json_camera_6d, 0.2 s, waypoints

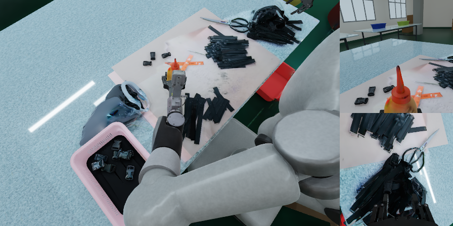R 549 -477 881, -58 26 77, -42 -91 -1, 45. L 18 -157 835, 0 -80 60, 100 3 4, 62. Camera 795, 0 -39 -92
{"right": {"position": [0.549, -0.477, 0.881], "rotation": [-0.697, 0.330, -0.637, -0.420, -0.907, -0.010], "gripper": 0.045}, "left": {"position": [0.018, -0.157, 0.835], "rotation": [0.050, -0.597, -0.801, 0.999, 0.031, 0.039], "gripper": 0.062}}

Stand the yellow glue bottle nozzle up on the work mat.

{"right": {"position": [0.549, -0.477, 0.881], "rotation": [-0.697, 0.330, -0.636, -0.421, -0.907, -0.009], "gripper": 0.046}, "left": {"position": [0.020, -0.155, 0.848], "rotation": [0.037, -0.593, -0.804, 0.999, 0.014, 0.035], "gripper": 0.045}}
